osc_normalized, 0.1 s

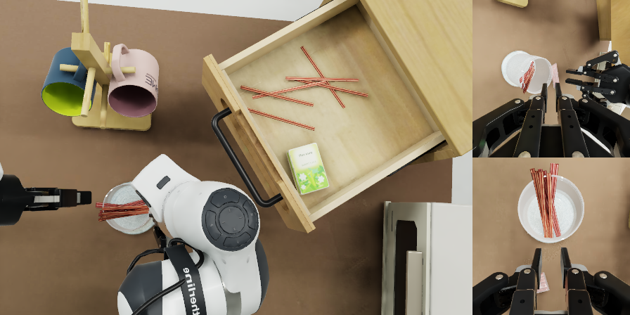R 542 -73 147, 0 33 -94, 100 4 1, 23. L 552 46 200, 6 -68 -73, 4 -73 69, 13. Camera 553 -140 1010, 10 -8 -99, 5 -99 9

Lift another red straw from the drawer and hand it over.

[0.020, -0.038, 0.138, -0.024, 0.004, -0.017, 0.47, 0.030, -0.012, 0.099, -0.040, -0.004, -0.001, 0.38]
